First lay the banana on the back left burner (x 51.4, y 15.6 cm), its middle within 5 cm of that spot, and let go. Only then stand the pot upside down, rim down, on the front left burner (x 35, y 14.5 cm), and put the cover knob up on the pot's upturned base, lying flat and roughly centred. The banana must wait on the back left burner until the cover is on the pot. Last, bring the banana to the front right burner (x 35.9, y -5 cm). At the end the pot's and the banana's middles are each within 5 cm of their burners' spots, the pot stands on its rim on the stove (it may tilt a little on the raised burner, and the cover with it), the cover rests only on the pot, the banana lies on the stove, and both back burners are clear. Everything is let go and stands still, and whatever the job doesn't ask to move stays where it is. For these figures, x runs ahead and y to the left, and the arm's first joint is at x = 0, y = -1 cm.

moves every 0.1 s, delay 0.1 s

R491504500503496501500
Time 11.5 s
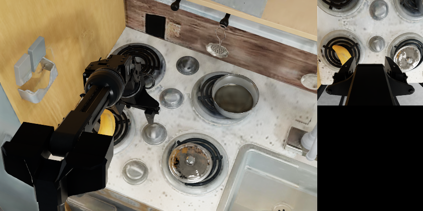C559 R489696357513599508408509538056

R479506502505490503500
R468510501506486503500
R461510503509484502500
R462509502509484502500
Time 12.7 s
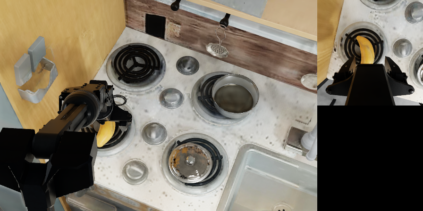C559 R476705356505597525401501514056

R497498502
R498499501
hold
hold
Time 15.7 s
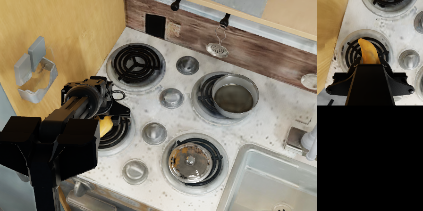C559 R475709364503597525400501509032

R525494547500497500490
R524502546500498501490
R524506544499498501490
R521511536499498500490
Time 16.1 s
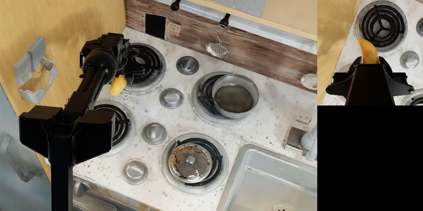C559 R483706387502597526400501501032

R518514530499499501490
R513516519
R511516513500500501490
R508513504
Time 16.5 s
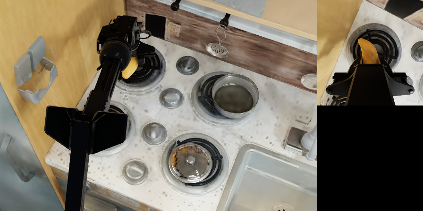C559 R486711397501596526400501499032

R505509500
R504503499499501500521
R504502498499501500521
R504502497499501500518
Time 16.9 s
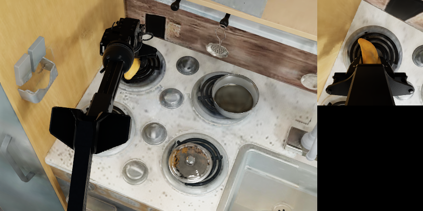C559 R487714398501596526400501499042

R504498498
R504497499
R504496499
R504497499
R503497500
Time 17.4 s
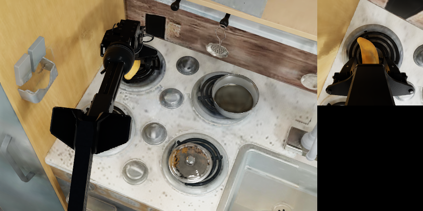C559 R487714398501597526400501499052

hold
hold
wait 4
R500490498502501500500
R501480495504502499500
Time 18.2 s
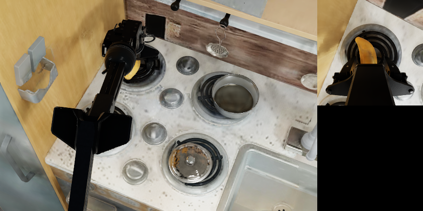C559 R488714396501597525400501500052

R509471493511505497500
R517468491516507496500
R530473484521512495492
R540477482526515493492
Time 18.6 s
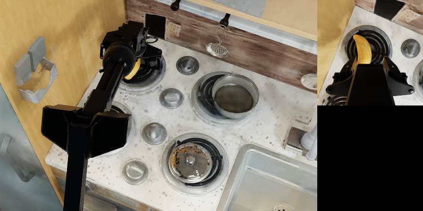C559 R491706395506591542400503507051

R547484478525514492489
R549489478525514492493
R549496480524512491492
R549502482522510489494
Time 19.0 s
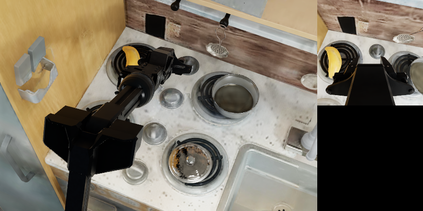C559 R509701390525566571404506528038

R546506484519509490494
R542510485515508491500
R530513487509506494500
R521510490505505496500
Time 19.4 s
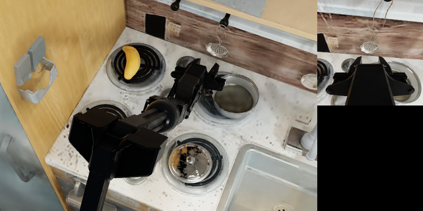C559 R526700388541539583409507541031

R510507495502502498500
R502505498
R500503499
hold
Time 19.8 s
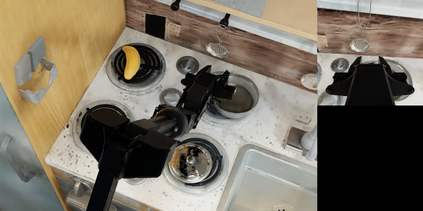C559 R530702386544536582411508544031

R500502500
hold
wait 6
R500504501
R502507502
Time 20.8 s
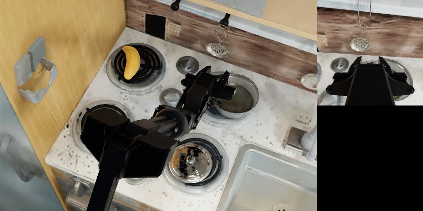C559 R530702386544536582411508544031

R502511503
R503512505
R503510505
R502510504
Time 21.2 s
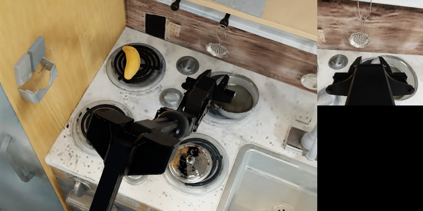C559 R531707387544537582411508544031

R501504503500500500469
R501501502500500500469
R501499501500500500484
R500500500500500500494
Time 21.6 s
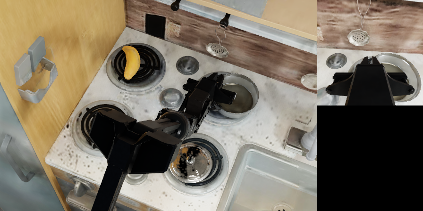C559 R531709388544537582411509544007

R500500500500500500494
R500500501500500500494
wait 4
R498492500501501502494
R496484499502501503494
R491476496508504513494
R486467495514508521494
R480468493518510528494
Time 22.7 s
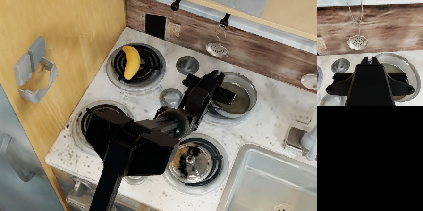C559 R530704387544537582414492550007

R477470492521512535494
R473474492521511536494
R471478492522511536494
R471483491522511536494
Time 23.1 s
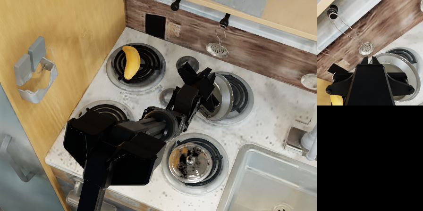C559 R520695383541537583445437555007

R471488491521510536494
R471493490520510537494
R471496490520510538494
R471500490520509539494
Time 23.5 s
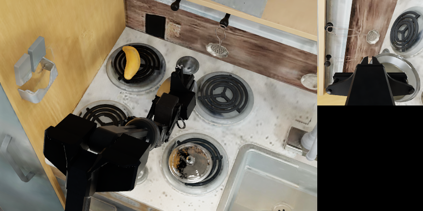C559 R509690380536535586501407537007

R470504489519509540494
R470509488517508539494
R468511489517507540494
R469517488515507541494
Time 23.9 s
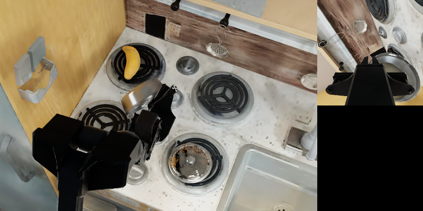C559 R499689376529531590561421508007

R471522487513507540494
R473526488512506537494
R476529489510506535494
R482527492505503525494
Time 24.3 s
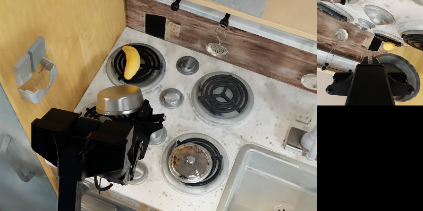C559 R491695371522528594594470487007

R487522494503501514494
R493515497502501507494
R495512499
R497505500
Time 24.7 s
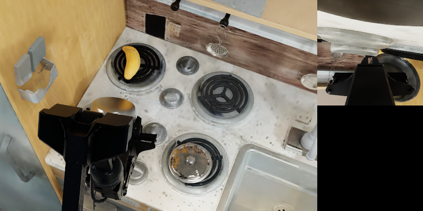C559 R488703368519530594598489484007

R498500501
hold
hold
hold
hold
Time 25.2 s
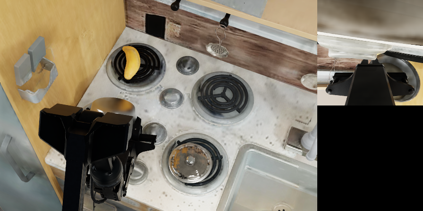C559 R488703368519529594598489483007

hold
hold
hold
hold
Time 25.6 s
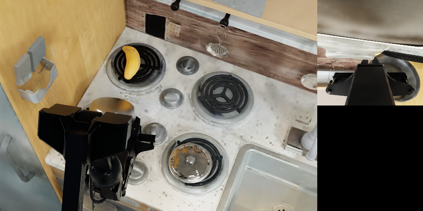C559 R488703368519529594598489484007

hold
R501500499500500500508
R501500498
R502499498500500500514
R503499497500500500505
R504499497500500500506
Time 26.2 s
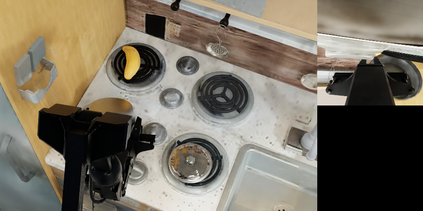C559 R488703368519528594598489484014

R505498497
R504498495499500500508
R503499492498500500506
R502499487497500501500
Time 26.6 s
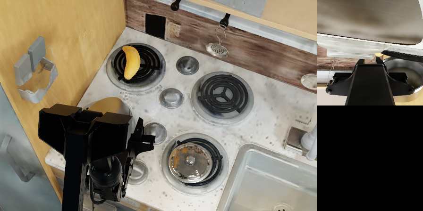C559 R488704367518529594598489484021

R501498484497500501500
R501498481496501501500
R500498479495501501500
R499498479495501501500
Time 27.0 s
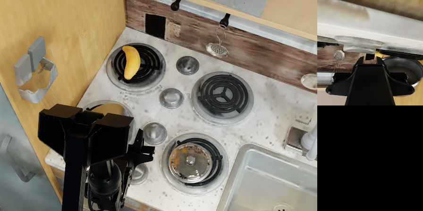C559 R487704361518535592598490484023

R500498479496501501500
R501498482496501501500
R500498485497501501500
R501498492
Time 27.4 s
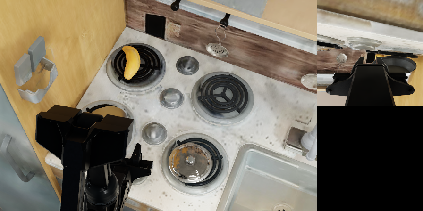C559 R487704354519541589598490484023

R501499497
R502498499
R502498498
R502497499
R502498499
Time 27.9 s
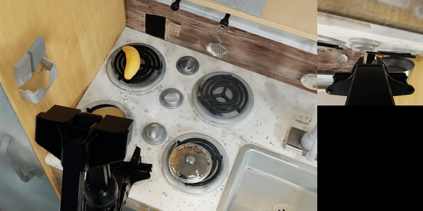C559 R487704353519542589598490484023

hold
hold
hold
hold
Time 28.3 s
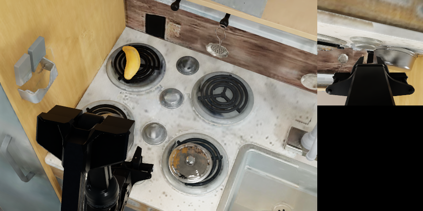C559 R487704353519541589598490484023

hold
R504492498492502502500
R508485495484504504500
R516476497481506505507
R522475498477507506507
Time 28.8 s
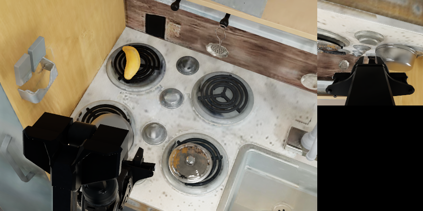C559 R489703350519563575598492482026

R527479500475507506507
R530483504476506505500
R531490503475505507505
R531494502474504509500
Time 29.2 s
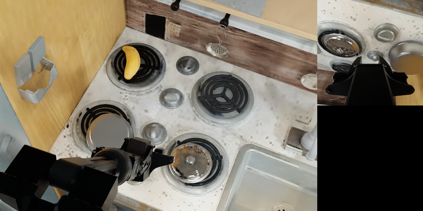C559 R498701350517587546597492479033

R532501500475507512500
R533508497476509513500
R529512496480509513500
R524512496483508511500
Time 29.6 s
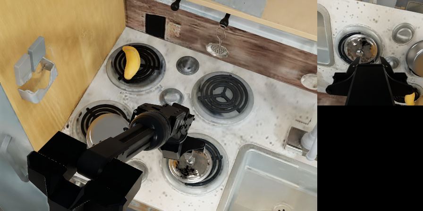C559 R510702350507599511596497474035

R514509498491506507500
R504506499497503503500
R500503499
hold
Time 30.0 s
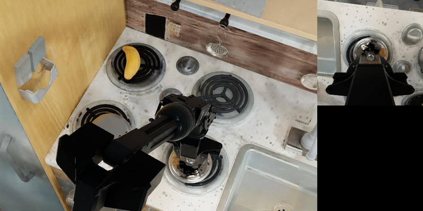C559 R516705349501600500595499469035

hold
hold
hold
hold
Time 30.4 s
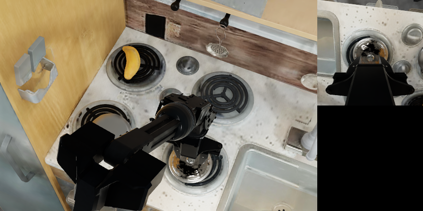C559 R516705349500600499595500469035

hold
hold
R487499499500491500495
R476498499500483500495
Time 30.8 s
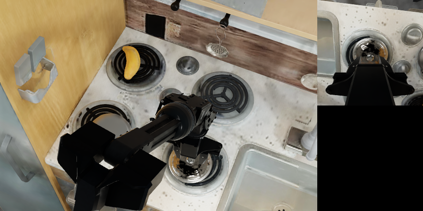C559 R515705349500600499595500470034

R463497498500476500486
R454495501502470500488
R449494501502467500484
R448495501502467499489
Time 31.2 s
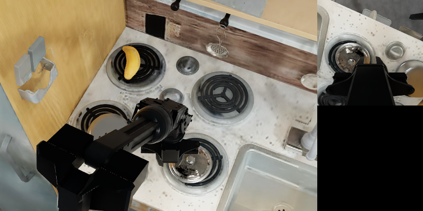C559 R501705346498600497600502502017

R455500501502472499492
R462504501501476499500
R476513502501485500495
R487520502501492500500
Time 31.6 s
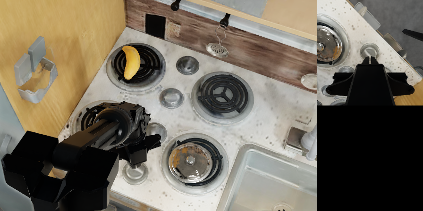C559 R486705345500600498593501536002

R492521502
R493520502
R493511507
R492505510
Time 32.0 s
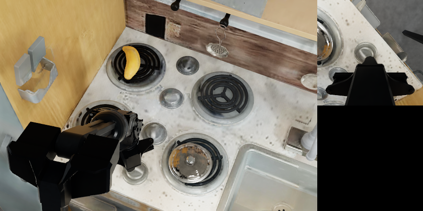C559 R483712346500600498592501540000

R491500513
R490500513
R490499513
R491499513
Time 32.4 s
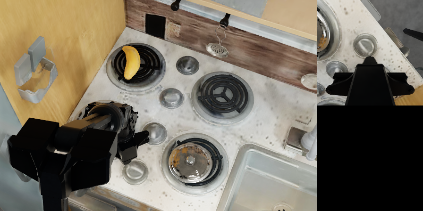C559 R481713350500600499591501540000

R491499513
R490499512
R494493506500499500514
R497488501500499500505
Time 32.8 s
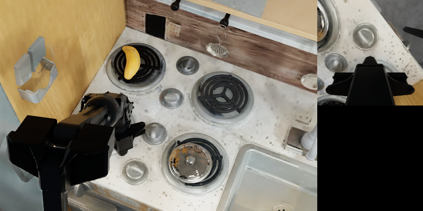C559 R479712354500600498592501540002

R510484496501507500505
R521480493502513500500
R536482492501521499518
R548486492501529499516
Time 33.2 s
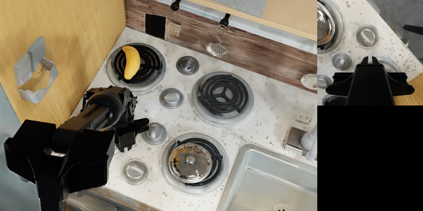C559 R483707354499600498595501530011

R551492491501530499518
R551495491501529499511
R546499489501525499509
R542504488500522500500
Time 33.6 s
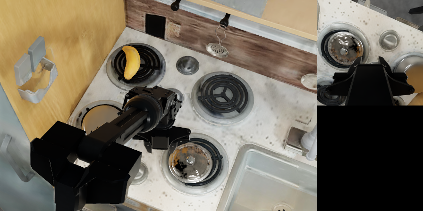C559 R502704352499600500600501490032

R532506489499517500500
R525504491499511499500
R513502494500505500500
R505501497
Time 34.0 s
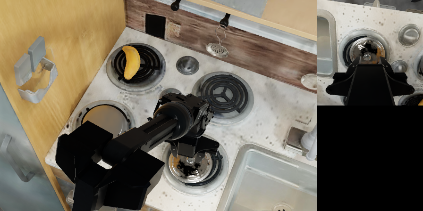C559 R514705349499600500595501470035

R502501499
hold
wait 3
R488500500500494499495
R476498501500489499495
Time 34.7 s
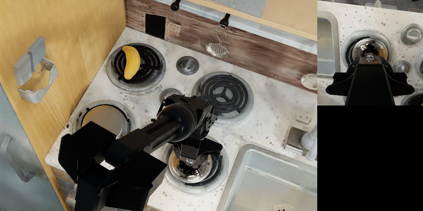C559 R515706348498600500595501469035

R462498502500482500488
R452496505501477499490
R448495505501476499485
R446495505501475500490
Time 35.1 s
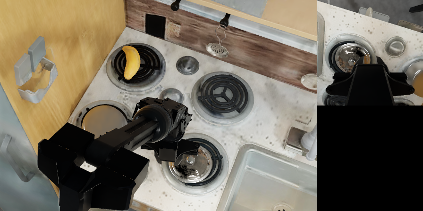C559 R502706347498600498599502489020

R448496505501476500490
R450498505501476499494
R461505504501482499491
R470512504501487500495
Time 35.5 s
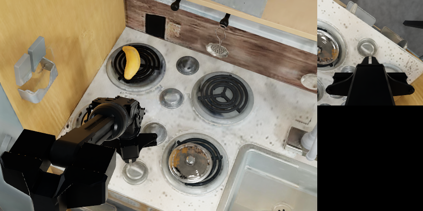C559 R483705348499600498598501518003

R483518503500492500500
R490523502499496500500
R493517505
R493510508
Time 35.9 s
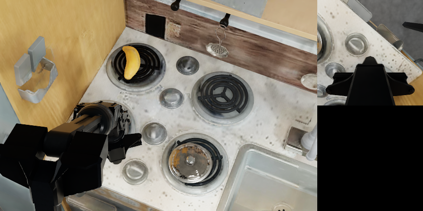C559 R478711349500600499596501526000

R493503513
R493500514
R493498514
R492499512
